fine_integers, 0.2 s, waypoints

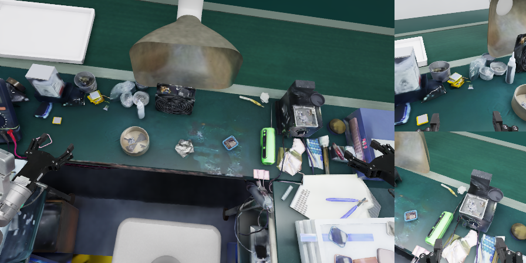R 359 -424 289, 75 33 -58, 42 -91 2, 70. L 361 327 128, 92 -27 -29, -29 -96 0, 70. Camera 148 15 847, 37 -8 -93, 6 -99 11
35938,-42404,28896,-25748,-5714,-13432,7000,36057,32692,12848,23650,-3451,17619,7000

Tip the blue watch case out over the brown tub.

35938,-42404,28896,-25748,-5714,-13432,7000,36188,31498,12650,23572,-3629,17558,5204
